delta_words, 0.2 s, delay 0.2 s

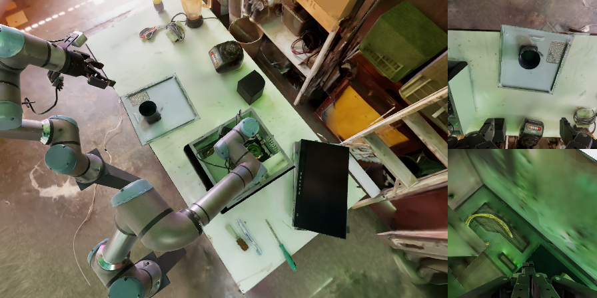R 21 1112 355, -26 96 8, 27 0 96, 2. L -426 717 496, 40 87 28, -59 1 81, 87. Camera 1158, 0 96 28, 100 0 0

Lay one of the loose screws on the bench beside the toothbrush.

R right 73 up 138 near 105 tipright 1 close 2
